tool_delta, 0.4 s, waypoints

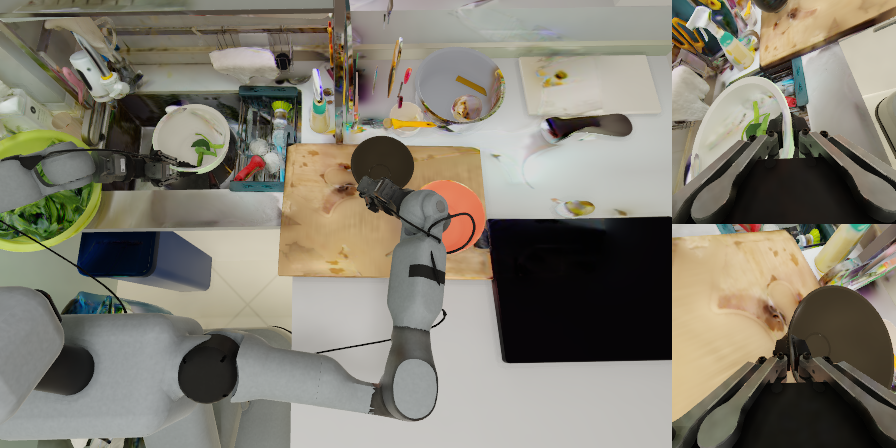R 83 1028 407, -32 80 50, 50 -31 81, 7. L -384 987 444, 64 71 29, -2 40 -92, 10. Camera 1109, 0 96 28, 100 0 0

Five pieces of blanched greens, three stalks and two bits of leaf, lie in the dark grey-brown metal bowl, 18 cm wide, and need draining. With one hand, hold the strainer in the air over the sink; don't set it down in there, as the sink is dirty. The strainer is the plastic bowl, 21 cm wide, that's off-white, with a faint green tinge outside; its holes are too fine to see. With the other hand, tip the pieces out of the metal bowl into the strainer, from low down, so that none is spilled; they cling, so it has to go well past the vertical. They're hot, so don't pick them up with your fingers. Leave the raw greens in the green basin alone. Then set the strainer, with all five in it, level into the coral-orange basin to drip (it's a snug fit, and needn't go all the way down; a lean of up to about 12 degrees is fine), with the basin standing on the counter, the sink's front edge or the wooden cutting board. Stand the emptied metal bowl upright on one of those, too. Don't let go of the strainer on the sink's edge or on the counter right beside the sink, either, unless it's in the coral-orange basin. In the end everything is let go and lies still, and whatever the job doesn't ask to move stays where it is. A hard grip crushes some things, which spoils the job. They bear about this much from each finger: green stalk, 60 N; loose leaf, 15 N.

R503502485500500500523 L500500500500500500490
